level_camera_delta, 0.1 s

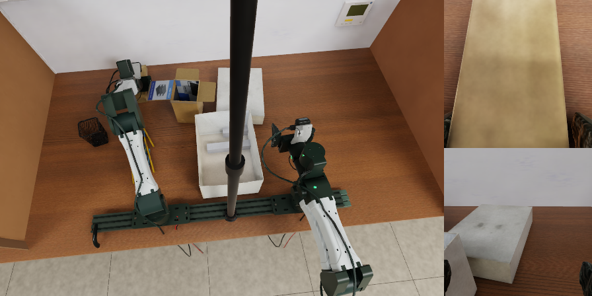R 213 702 450, -21 8 98, 98 5 20, 93. L -407 876 801, -10 71 69, 99 1 14, 82. Camera 890, -1 89 46, 100 2 0

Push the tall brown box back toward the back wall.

R500500500 L496459485502498496499
